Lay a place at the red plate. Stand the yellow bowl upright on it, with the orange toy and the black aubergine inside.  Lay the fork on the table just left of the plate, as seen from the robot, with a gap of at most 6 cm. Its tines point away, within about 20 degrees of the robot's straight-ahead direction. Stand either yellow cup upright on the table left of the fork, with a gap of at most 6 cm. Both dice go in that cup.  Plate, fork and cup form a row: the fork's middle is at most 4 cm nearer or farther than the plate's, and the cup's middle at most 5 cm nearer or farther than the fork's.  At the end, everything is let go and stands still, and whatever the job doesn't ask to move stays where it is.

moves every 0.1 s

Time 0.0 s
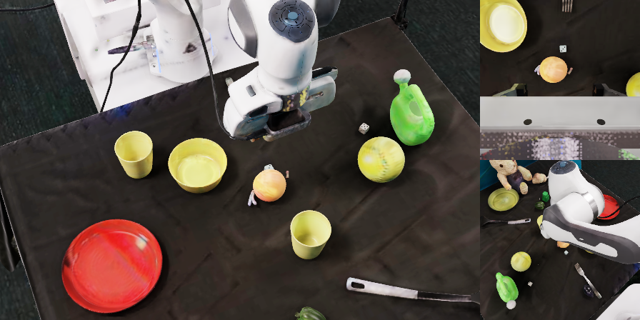C557 R518732418497600506409500458080e470649521

R494507503499500501460
R489515506498500502460
R481524509497500504472
R475530511495500505491
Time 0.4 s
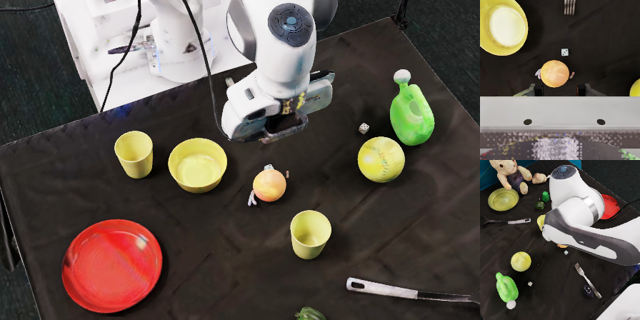C557 R516736419495600506409498458039e470649521

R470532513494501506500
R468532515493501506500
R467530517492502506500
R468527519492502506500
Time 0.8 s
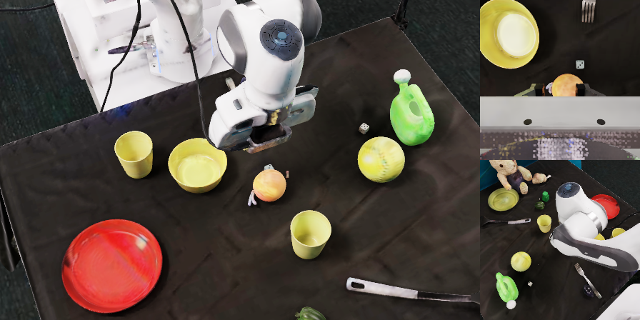C557 R509748422489599502410491458038e470649521

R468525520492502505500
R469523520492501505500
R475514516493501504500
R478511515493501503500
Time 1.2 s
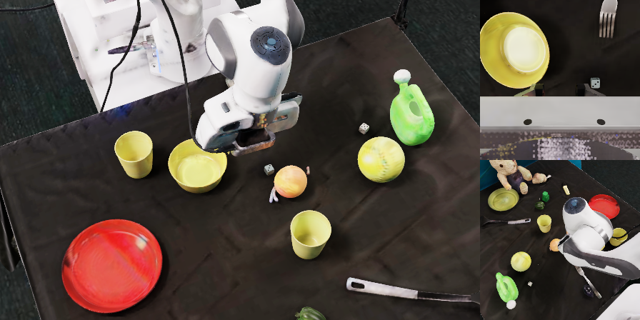C557 R502757426484599498410485458038e469649522

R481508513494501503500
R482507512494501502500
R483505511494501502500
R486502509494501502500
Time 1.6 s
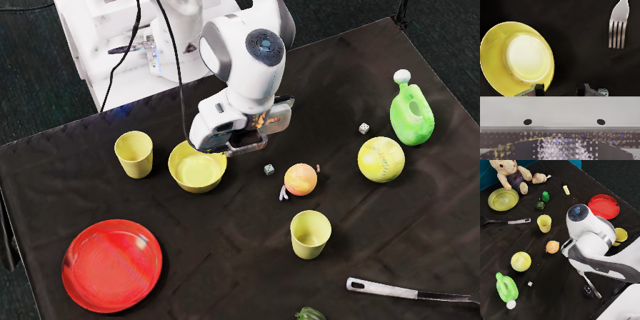C557 R498762428482598496411482459038e469649522

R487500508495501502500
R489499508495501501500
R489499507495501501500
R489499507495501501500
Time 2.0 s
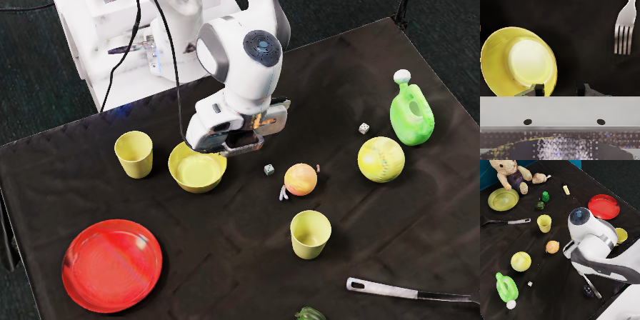C557 R496764428480598495411480459038e469649522

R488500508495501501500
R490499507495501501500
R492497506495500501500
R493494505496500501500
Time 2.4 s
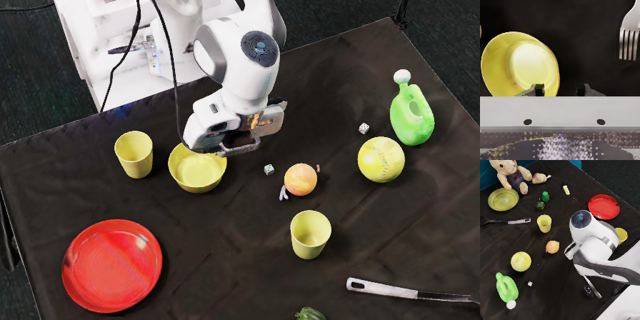C557 R495766429479598494411479459038e469649522

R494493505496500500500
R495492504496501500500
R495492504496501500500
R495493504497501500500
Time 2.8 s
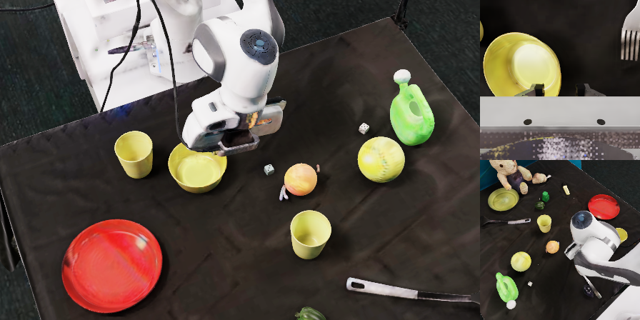C557 R494765429479598493411478460038e469648523

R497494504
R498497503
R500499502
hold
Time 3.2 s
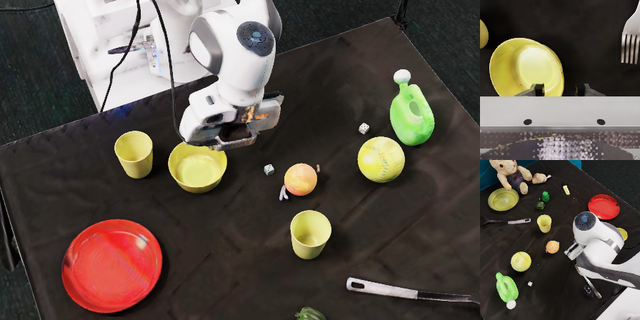C557 R493763431479597491411477461038e468648526

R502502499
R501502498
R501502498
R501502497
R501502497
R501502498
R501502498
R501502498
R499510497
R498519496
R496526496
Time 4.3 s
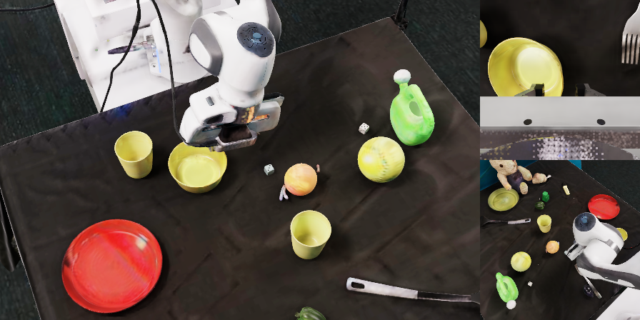C557 R493765430479597490411477461038e468648525

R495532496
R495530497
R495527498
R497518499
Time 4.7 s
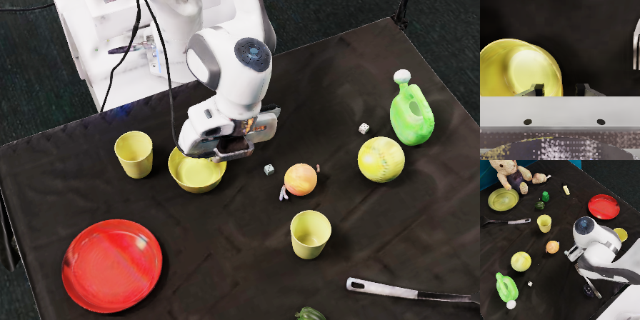C557 R492773430479597491411477461038e470649518

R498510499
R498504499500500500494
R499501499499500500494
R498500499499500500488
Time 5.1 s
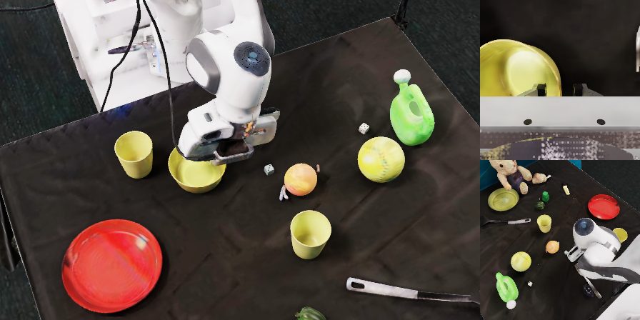C557 R492774429479597491411477461031e470649517

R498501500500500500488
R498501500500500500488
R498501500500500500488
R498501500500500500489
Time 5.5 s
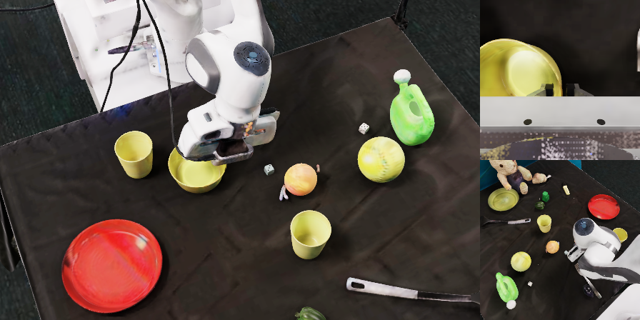C557 R491774429479597491411477461012e470649517

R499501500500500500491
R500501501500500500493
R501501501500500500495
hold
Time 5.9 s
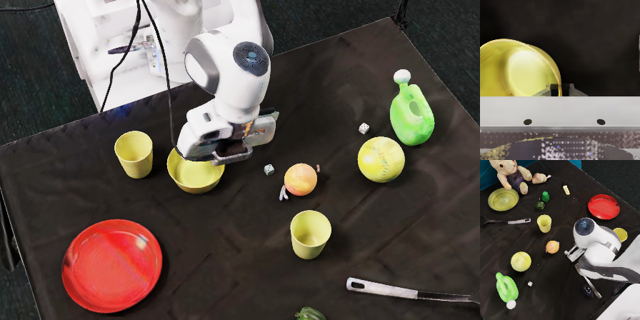C557 R491774429479597491411477461003e470649517

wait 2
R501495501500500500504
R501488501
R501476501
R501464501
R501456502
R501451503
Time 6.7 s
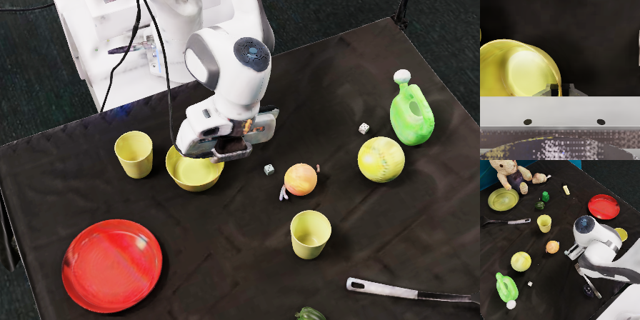C557 R491770428478597490411476462003e469649520

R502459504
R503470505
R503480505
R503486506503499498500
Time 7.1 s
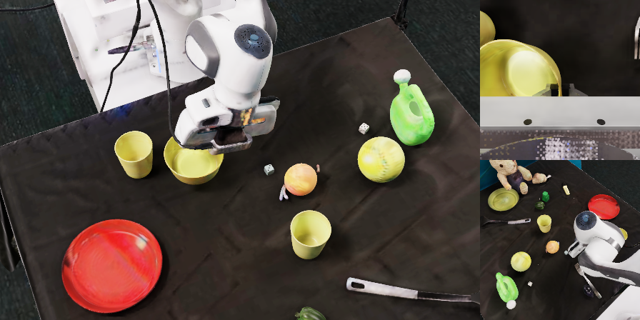C557 R491764428478597488411475462003e468648525

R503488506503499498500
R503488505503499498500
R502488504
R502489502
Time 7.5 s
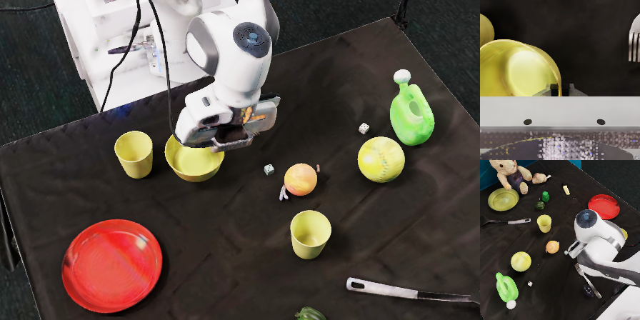C557 R491762429479597491411477461003e467648526

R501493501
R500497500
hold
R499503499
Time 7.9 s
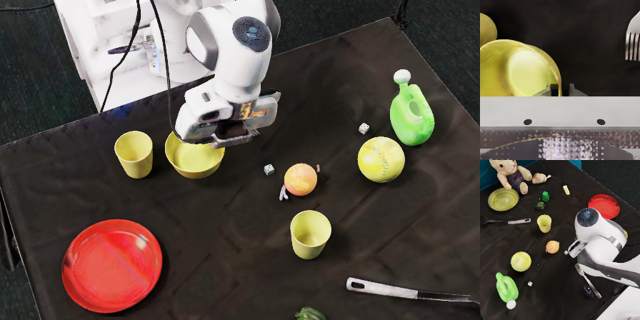C557 R491760430479597491411477460003e467648528

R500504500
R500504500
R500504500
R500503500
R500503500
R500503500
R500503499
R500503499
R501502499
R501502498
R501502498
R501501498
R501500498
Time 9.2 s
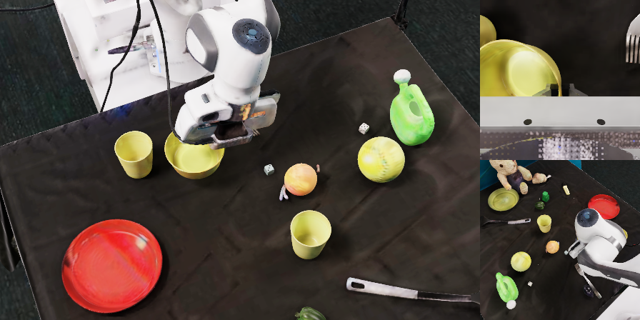C557 R491761430479597491411477460003e467648528

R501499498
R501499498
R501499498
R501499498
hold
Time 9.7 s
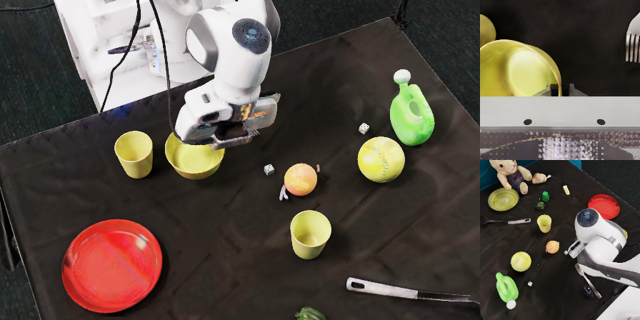C557 R491761430480597491411478460003e467648528

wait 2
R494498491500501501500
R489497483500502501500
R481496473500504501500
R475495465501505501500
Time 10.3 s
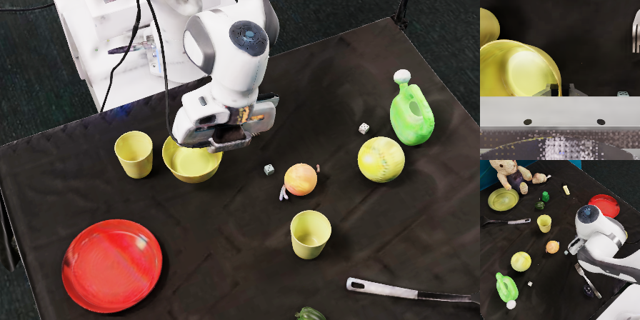C557 R489760426480597490410478463003e467648526

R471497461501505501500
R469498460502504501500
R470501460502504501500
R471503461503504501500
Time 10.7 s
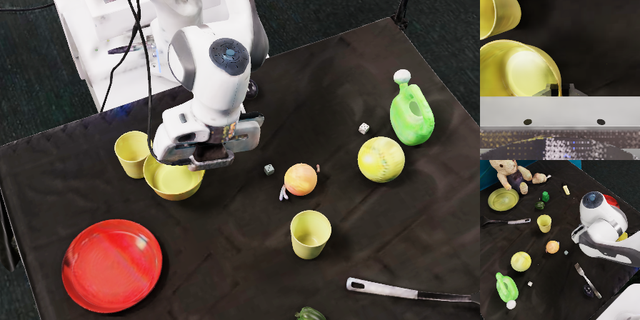C557 R481759414480597490408478468003e468649518

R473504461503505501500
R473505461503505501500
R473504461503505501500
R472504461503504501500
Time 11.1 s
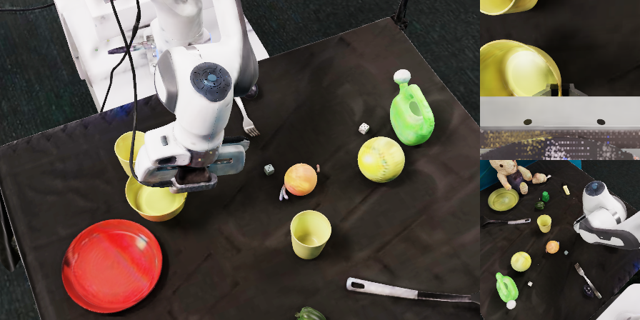C557 R474760403479597492406478473003e469651508

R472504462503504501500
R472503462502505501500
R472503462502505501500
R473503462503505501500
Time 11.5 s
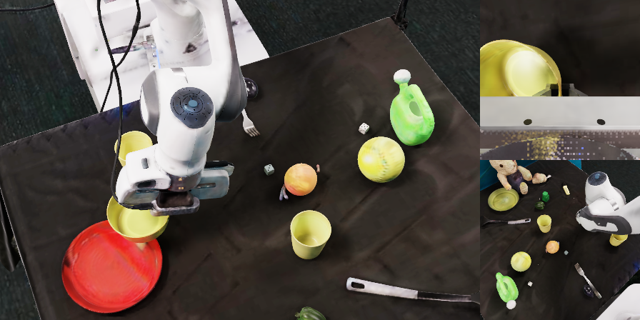C557 R466761392478597492405477478003e469655499

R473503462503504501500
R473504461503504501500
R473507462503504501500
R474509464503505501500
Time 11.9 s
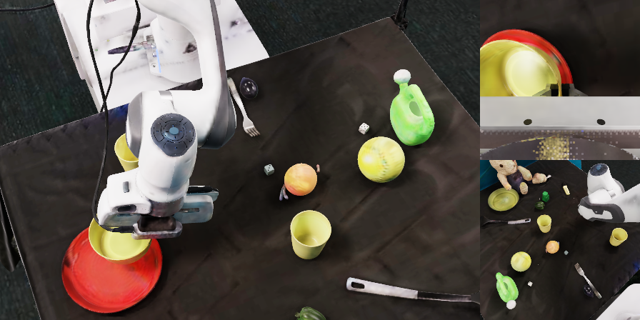C557 R459762381478597494404477482003e469659490

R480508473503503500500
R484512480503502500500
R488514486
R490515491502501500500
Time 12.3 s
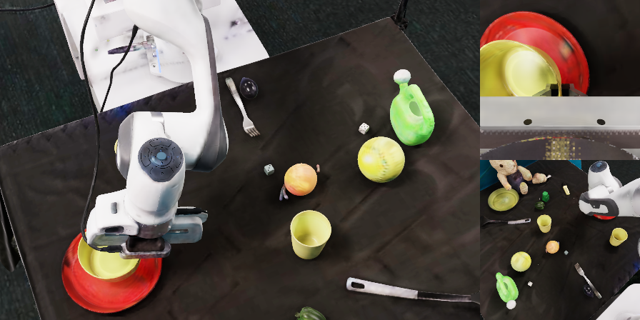C557 R455767374478597495404477484003e469663483

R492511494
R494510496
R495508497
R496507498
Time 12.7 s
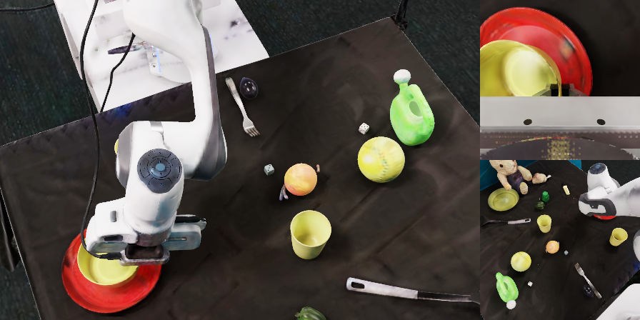C557 R455771374477597497404477485003e469665480

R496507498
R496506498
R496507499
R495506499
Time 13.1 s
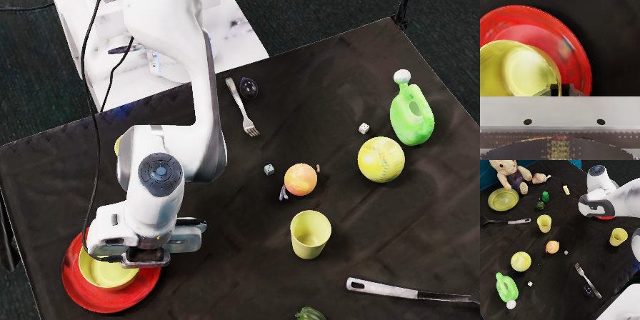C557 R455773373477597497404477484003e470666479

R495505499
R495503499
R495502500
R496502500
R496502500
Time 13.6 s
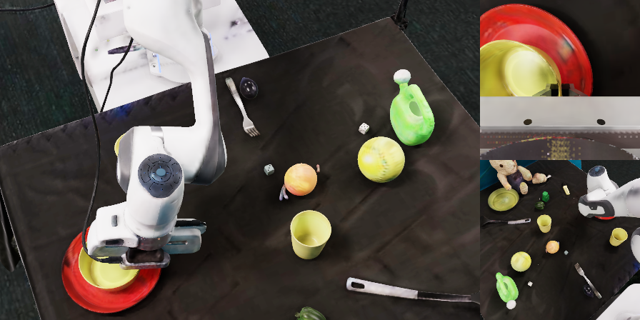C557 R454773373477597496404477484003e470667478

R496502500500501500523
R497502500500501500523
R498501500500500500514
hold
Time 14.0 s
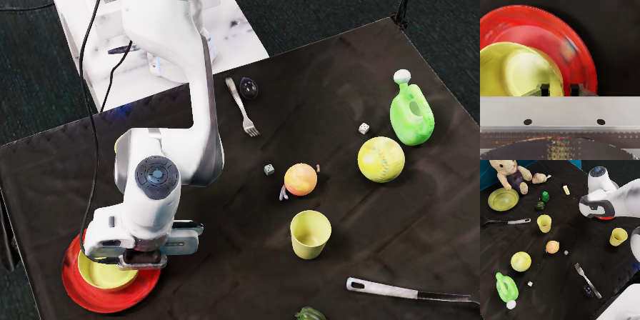C557 R453775373477597497404477485025e469667478

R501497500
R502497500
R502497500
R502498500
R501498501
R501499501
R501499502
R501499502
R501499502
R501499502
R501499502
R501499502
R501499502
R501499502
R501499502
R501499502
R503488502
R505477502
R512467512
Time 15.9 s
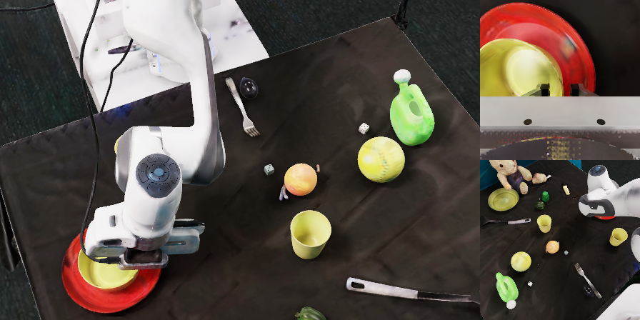C557 R454772373477597496404477485025e470666479

R518459521502500500500
R522467533502499501538
R524477543502499501538
R522490550502499501525
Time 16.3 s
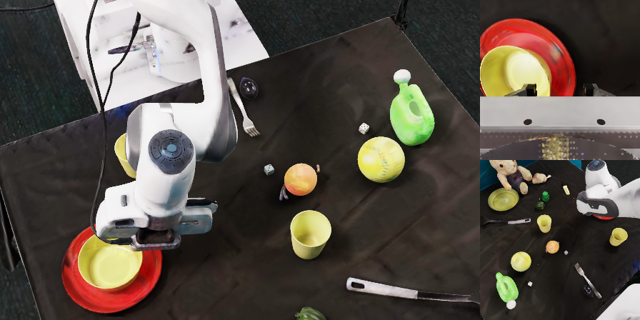C557 R461763379479598497404478482060e470661487

R520497552502500502506
R518500552501500503500
R517500550500500504500
R517499549500499504500
